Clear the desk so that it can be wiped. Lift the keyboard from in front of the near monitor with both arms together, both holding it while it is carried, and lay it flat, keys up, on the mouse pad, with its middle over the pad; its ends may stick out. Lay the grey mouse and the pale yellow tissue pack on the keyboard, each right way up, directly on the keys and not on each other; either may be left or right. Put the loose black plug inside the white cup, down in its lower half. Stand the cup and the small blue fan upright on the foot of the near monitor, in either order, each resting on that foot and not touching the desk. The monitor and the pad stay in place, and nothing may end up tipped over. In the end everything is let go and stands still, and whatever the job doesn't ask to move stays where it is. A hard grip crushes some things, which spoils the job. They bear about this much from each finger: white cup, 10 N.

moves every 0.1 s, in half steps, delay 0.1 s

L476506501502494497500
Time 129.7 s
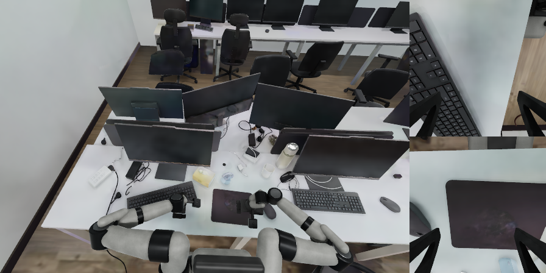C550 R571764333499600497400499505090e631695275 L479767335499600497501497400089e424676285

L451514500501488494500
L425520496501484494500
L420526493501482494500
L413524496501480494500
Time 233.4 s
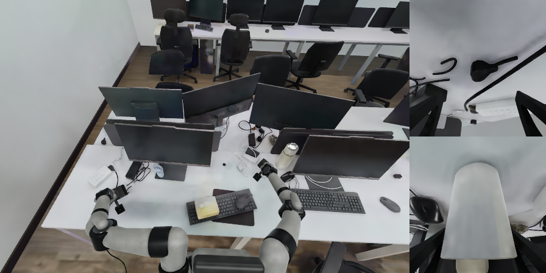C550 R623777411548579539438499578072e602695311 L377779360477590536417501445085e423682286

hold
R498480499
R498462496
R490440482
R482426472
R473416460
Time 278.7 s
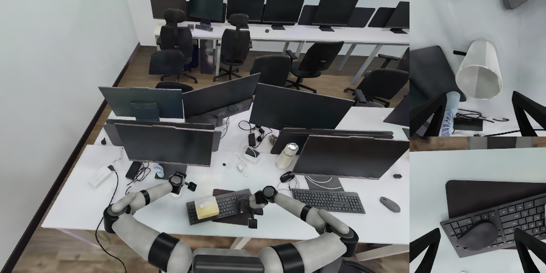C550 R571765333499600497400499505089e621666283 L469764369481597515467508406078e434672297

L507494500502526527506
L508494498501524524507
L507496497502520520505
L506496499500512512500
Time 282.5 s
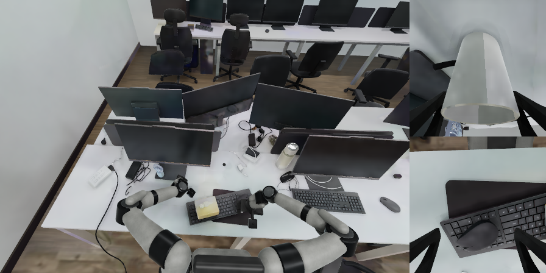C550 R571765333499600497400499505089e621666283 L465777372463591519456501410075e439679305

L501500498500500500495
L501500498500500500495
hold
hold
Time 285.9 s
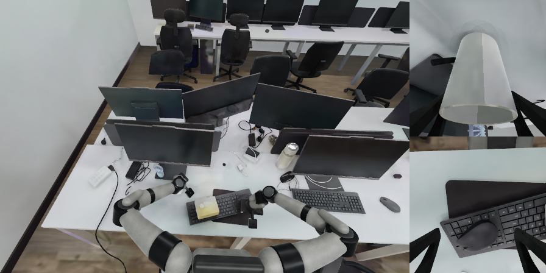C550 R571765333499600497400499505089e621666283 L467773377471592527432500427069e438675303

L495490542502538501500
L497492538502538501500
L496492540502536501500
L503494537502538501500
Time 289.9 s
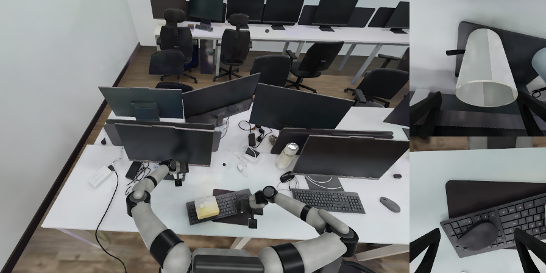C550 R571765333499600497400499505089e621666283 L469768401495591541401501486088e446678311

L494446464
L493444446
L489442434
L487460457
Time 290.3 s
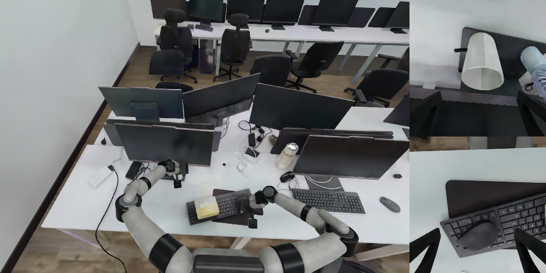C550 R571765333499600497400499505089e621666283 L469758392496591541401501487088e441669305

L487482487
L491498499
L498502496
L498502496
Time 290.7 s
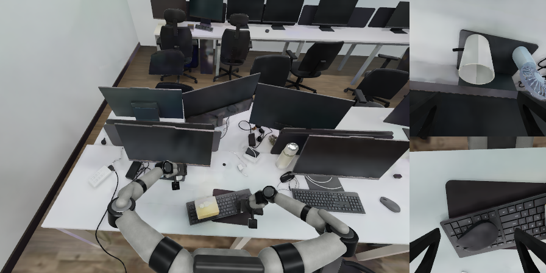C550 R571765333499600497400499505089e621666283 L467754389495591542401501486088e438665300

L498502496
hold
hold
hold
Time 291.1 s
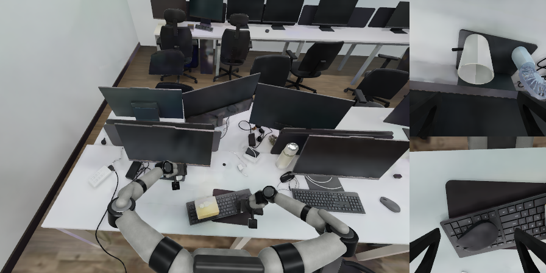C550 R571765333499600497400499505089e621666283 L467754389494591542401501485088e438665300

hold
hold
hold
hold
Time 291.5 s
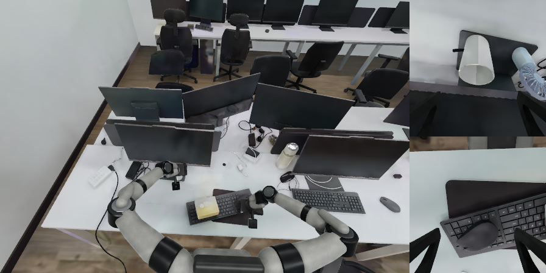C550 R571765333499600497400499505089e621666283 L467754388494591541401501485088e438665300

hold
hold
hold
hold
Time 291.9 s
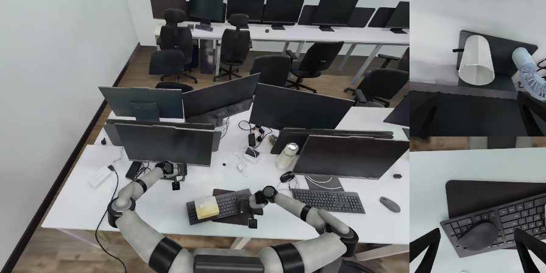C550 R571765333499600497400499505089e621666283 L467754388494591541401501485088e438665300

hold
hold
hold
hold
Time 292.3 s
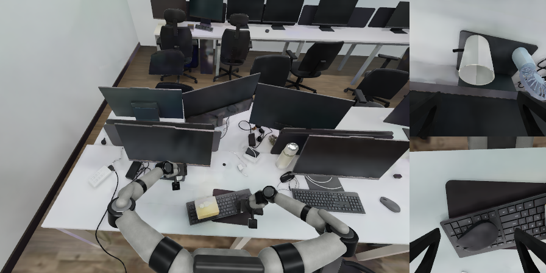C550 R571765333499600497400499505089e621666283 L467754388494591541401501485088e438665300

done
